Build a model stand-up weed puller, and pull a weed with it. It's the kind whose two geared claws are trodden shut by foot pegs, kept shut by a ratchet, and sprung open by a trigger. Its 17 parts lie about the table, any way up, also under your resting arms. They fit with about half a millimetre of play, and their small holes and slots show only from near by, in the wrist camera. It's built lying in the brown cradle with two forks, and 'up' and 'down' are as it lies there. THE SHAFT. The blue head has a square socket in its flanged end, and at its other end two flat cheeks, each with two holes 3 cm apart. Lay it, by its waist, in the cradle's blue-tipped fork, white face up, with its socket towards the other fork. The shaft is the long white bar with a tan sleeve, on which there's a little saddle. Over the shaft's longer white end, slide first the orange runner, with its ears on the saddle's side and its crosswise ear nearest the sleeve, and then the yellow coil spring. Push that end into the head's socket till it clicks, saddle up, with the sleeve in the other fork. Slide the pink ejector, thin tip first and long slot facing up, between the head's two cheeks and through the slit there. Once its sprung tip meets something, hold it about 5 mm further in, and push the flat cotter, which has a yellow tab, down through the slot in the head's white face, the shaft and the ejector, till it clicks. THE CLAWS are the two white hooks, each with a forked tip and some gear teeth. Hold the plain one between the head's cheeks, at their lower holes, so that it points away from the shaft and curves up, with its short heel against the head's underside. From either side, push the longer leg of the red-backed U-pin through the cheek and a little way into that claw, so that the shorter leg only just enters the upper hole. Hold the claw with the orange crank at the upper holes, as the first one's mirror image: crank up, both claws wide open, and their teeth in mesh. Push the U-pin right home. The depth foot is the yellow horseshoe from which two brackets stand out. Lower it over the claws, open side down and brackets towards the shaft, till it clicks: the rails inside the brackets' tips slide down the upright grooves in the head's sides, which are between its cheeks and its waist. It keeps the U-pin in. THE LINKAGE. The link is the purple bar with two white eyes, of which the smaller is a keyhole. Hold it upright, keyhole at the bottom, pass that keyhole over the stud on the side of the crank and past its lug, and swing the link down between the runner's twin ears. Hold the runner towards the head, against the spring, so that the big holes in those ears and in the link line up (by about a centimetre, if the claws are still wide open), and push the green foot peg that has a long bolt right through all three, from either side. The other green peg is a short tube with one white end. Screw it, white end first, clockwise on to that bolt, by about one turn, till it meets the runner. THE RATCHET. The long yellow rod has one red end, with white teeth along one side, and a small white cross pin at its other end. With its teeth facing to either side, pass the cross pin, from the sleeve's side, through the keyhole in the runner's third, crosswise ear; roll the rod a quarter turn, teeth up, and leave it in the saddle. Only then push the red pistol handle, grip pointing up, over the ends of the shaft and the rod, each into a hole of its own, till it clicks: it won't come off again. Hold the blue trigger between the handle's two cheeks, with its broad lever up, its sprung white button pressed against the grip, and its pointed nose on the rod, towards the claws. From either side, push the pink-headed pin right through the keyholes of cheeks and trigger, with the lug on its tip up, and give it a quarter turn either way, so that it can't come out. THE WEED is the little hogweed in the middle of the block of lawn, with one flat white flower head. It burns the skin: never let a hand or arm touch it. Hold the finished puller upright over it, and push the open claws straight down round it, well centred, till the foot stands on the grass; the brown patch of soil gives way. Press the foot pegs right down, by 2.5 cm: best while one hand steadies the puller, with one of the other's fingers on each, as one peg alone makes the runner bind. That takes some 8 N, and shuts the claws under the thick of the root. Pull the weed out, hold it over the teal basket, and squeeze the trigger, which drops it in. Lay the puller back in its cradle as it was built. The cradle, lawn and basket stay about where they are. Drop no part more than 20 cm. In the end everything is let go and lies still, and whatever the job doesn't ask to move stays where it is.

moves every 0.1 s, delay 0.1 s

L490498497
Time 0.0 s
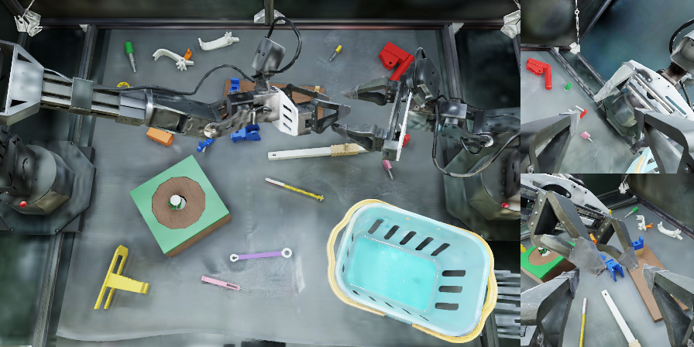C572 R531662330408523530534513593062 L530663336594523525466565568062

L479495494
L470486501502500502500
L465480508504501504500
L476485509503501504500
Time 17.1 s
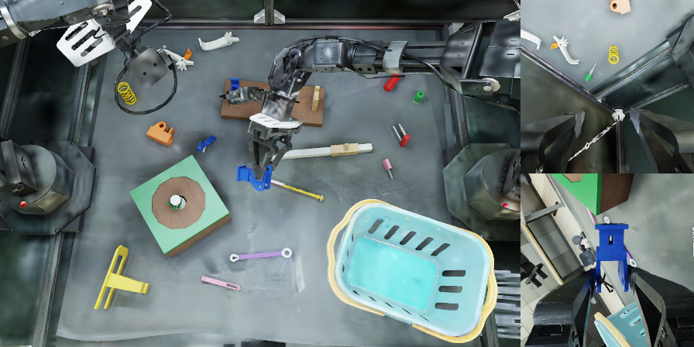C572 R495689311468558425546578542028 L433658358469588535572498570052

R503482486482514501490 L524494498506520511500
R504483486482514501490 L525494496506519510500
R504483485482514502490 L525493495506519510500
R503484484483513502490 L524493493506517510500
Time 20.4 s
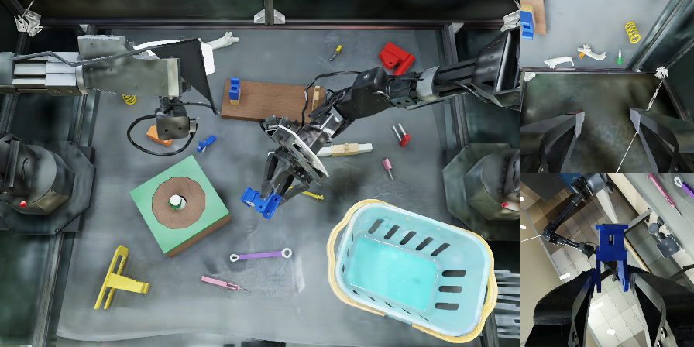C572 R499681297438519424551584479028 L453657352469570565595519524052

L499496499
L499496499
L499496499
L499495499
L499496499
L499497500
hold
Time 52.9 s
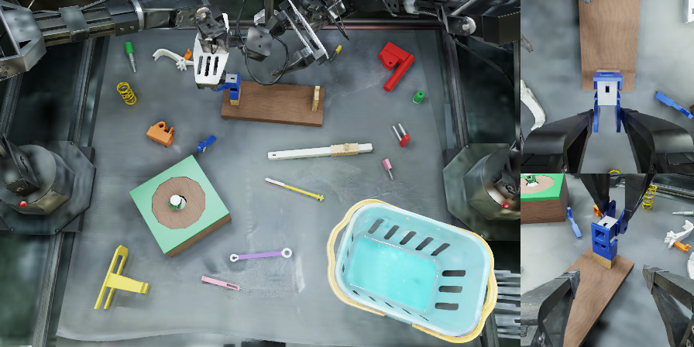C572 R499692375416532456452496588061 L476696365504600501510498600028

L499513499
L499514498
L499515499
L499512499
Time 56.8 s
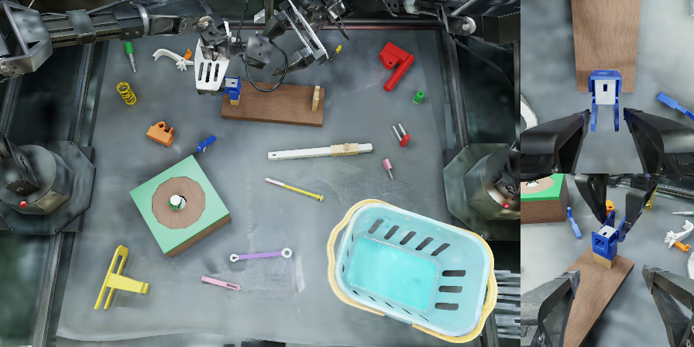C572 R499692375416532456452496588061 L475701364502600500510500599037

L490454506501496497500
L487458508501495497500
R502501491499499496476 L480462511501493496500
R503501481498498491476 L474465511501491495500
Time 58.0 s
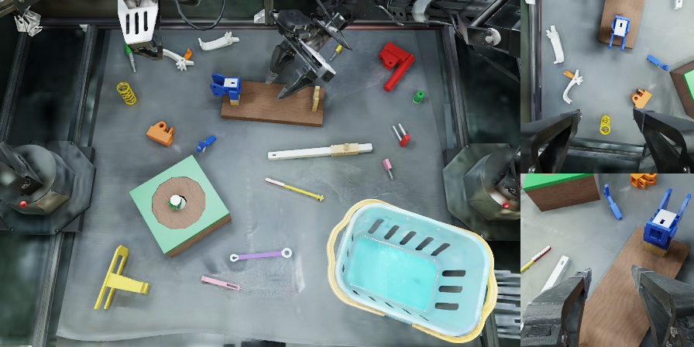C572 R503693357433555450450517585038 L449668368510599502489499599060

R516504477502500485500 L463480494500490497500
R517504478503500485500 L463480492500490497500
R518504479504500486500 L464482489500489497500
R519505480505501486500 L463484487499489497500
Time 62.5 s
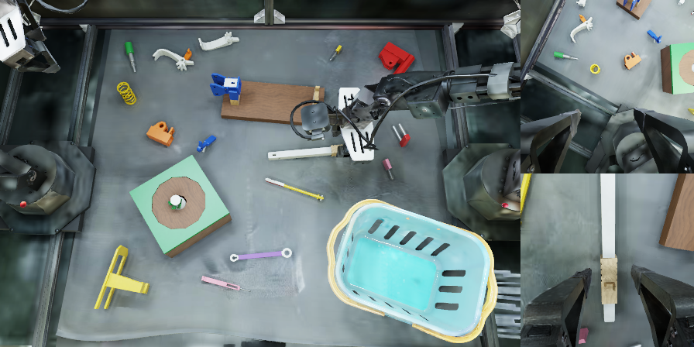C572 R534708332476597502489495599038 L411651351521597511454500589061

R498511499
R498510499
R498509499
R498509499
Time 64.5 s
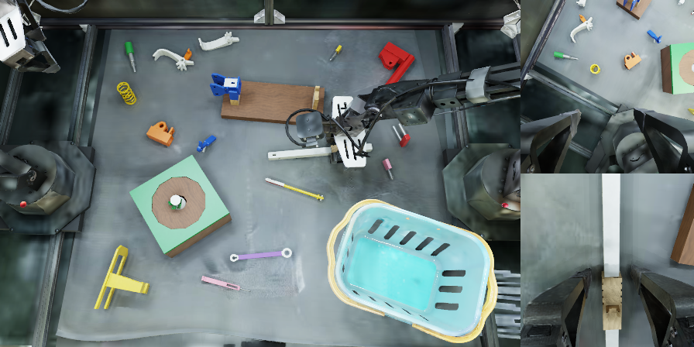C572 R532716332475597502489495599038 L411651351521597511454500589061

R500501500500500500462
R500500501500500500477
R501501501500500500483
R501501501500500500483
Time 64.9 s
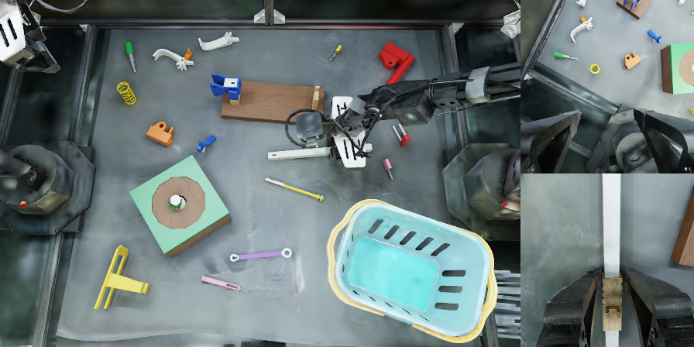C572 R532716331475597502489495599018 L411651351521597511454500589061

R501501501500501500483
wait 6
R501488501 L509511504499507502500
R501476501 L518522509499514504500
R499477501 L515520507499512503500
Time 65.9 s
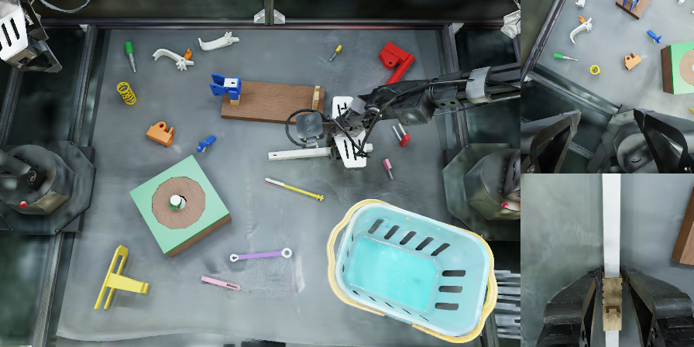C572 R533715331476597502489495599018 L413652352520597510458500591061

R493471512500503502490 L515524504499512504500
R490466521500505502490 L516529503498513505500
R490465524501506503490 L517528502498514505500
R492468531501508503490 L516528500499514505500
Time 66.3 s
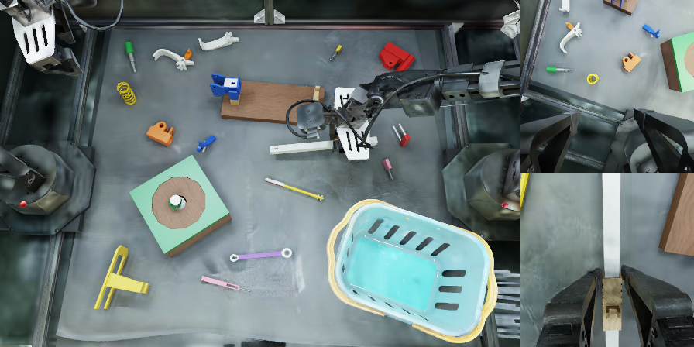C572 R533708334478598501491497599018 L419660354517598506472499596061

R492469536501509503490 L516529499499514505500
R493470538501510503490 L516529498499514505500
R495470538501510503490 L517532495499516505500
R496470537501510502490 L518536493499518506500
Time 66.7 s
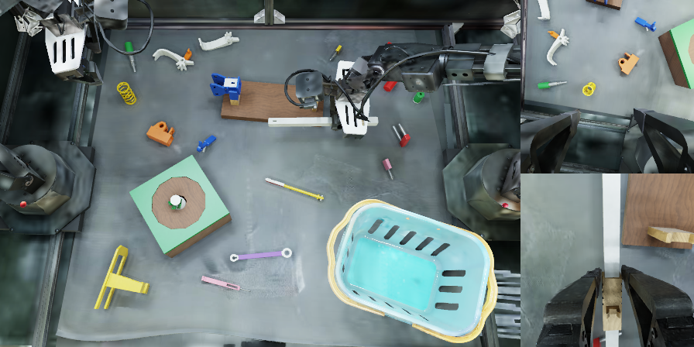C572 R532701344478598503500497600018 L426669354513599503489499599061

R496475528501507502490 L513528493499514505500
R497483518501504502490 L513528491500515505500
R496489509501502502490 L514532490500517505500
R496491506502501503490 L511526490500514504500
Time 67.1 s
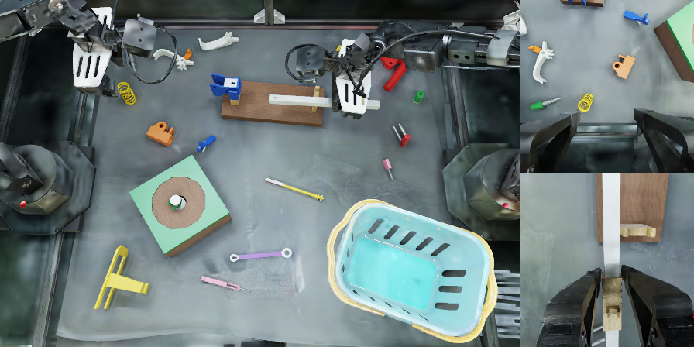C572 R532696351479598505506497600018 L432679352508600501507499600061

R496492506 L510527488500515504500
R496492506501501502490 L510532486500517505500
R497492505 L507526488500514504500
R497492505 L506525487500513504500
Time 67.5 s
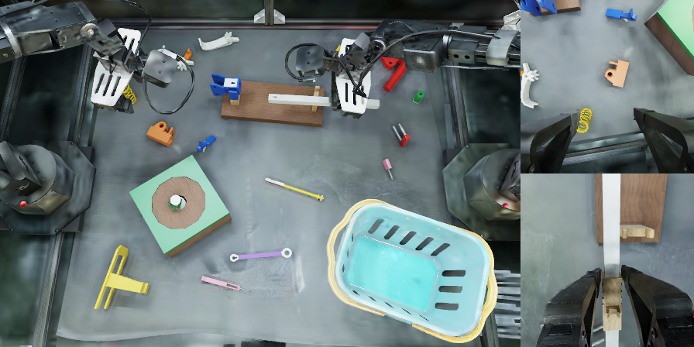C572 R532696351479598505506497600018 L438688348504600500525499597061

R495492506501501503490 L504525488500512504500
R496492506501501503490 L504526487500512504500
R496492506501501502490 L502519489500509503500
R496492506502501502490 L498517493500506502500
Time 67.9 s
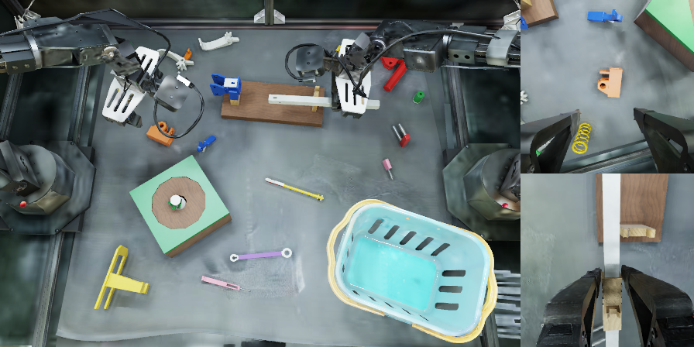C572 R532696351478598504506497600018 L441696345500600500538500593061

R496492506502501502490 L496516495500503502500
R496492505501501502490 L496515496
R496492505501501502490 L496514496499502501500
R496492505501501503490 L496512496
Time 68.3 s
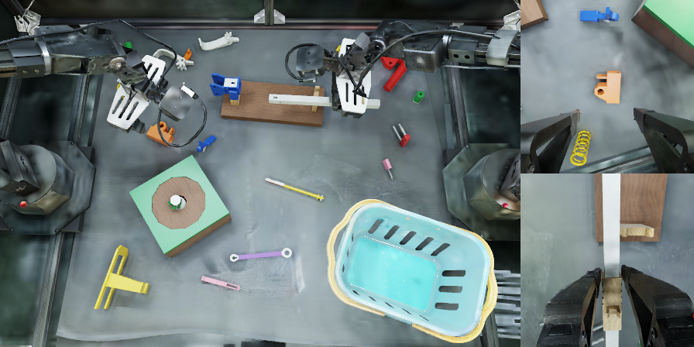C572 R532696351479598505506496600018 L441701344499600500541500591061

R496492505501501503490 L495512496
R495492505501502503490 L495511496
R496492505 L495511496500502501500
R496492505 L495508496
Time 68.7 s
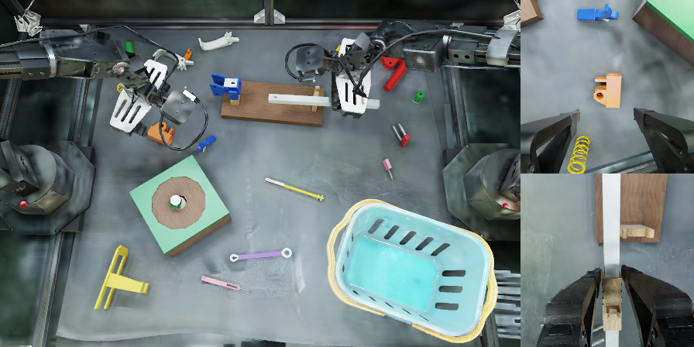C572 R532695351478598505506496600018 L441704343499600500541500591061

R496492505 L495505496
R497492505 L495503496
R496492505 L494503496
R497492505 L495503497
R496492505 L495503497
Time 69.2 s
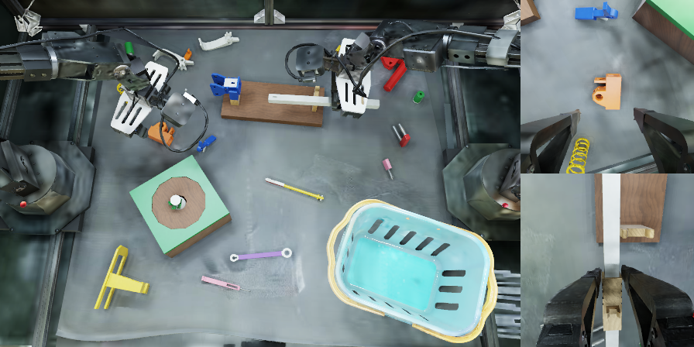C572 R532695351478597505506496600018 L441705343499600500542500591061

R497492505 L497501498
R497492505 L497501498
R497492505 L497501498
R497492505 L497501498
R497492505 L497501498
R497492505 L498501498
R498494504 L498500499
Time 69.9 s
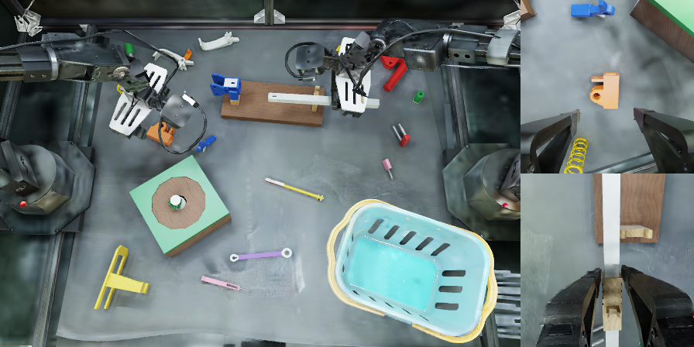C572 R532695351478597505507496600018 L440705343498600500543501590061

R498496502
R499498501
R499498500
R499498501
R499498501
hold
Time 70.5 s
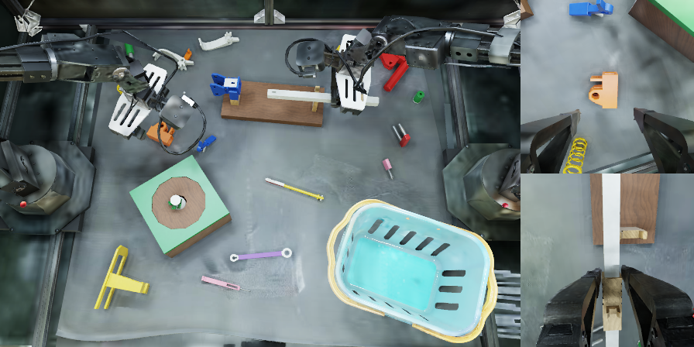C572 R531694352477597506508496600018 L440706343498600500543501590061

hold
hold
L502508501
L504516502
L504522503
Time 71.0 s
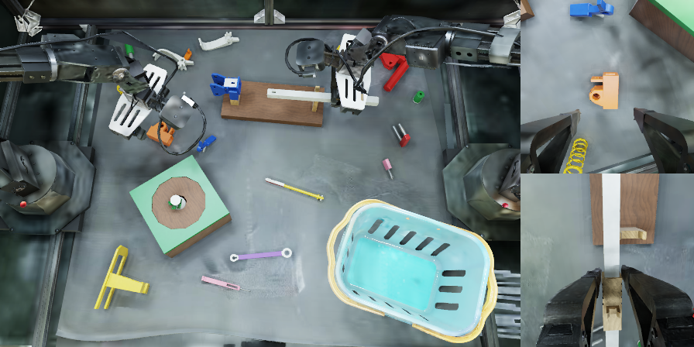C572 R531694352477597506508496600018 L440707343499600500543500590061

L503522502
L501516501
L501513501
L500513500
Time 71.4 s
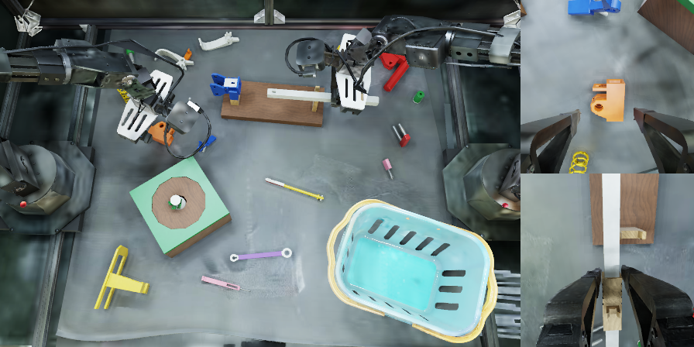C572 R531694352477597506508496600018 L442712343499600501543500590061

L500510500
L499509500
L499510500
L498510500
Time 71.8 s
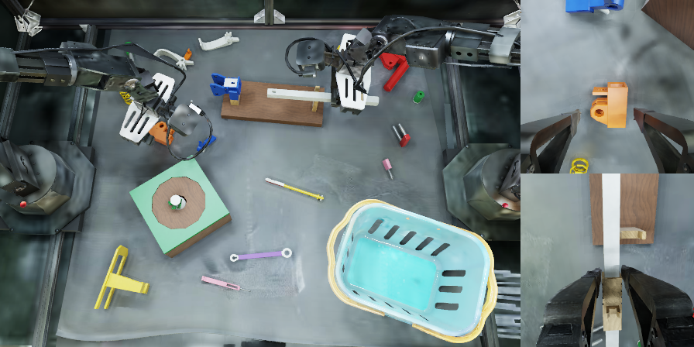C572 R531694352477597506508496600018 L442715344499600501543500590061

L498510500
L499510500
L499510500
L498507500
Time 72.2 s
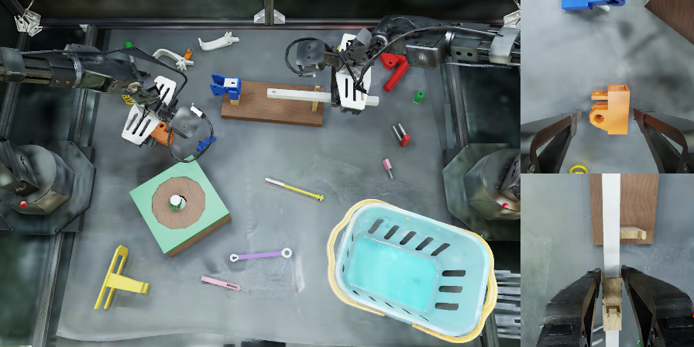C572 R531694352477597506508496600018 L442718344499600501543500590061

L498505500
L498503500
L498503500
L498502500
L498502500
L498502500
L498502500
L498502500
L498502500
hold
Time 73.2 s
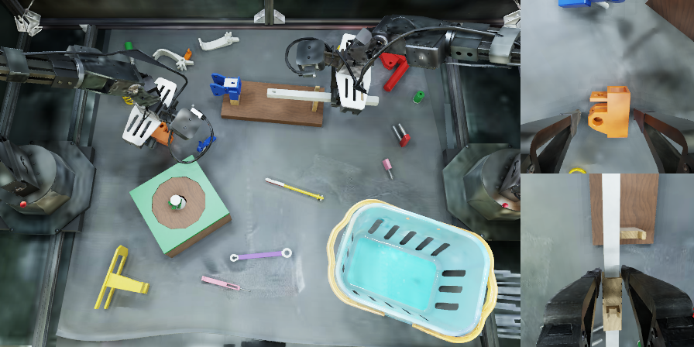C572 R531694352476597506508496600018 L442719344499600501543500590061

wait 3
L500502500
L500503500
L500503500
L500502500
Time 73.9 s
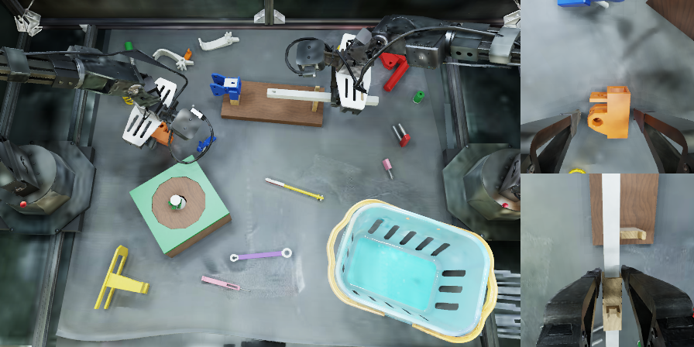C572 R531694352476597506508496600018 L442719344499600501543500590061

L499502500
L499502499
L499502499
L499502499
L499502500
L499502499
hold
L499501499
L499501499499500501460
L499501499499500501460
L499501499500499500460
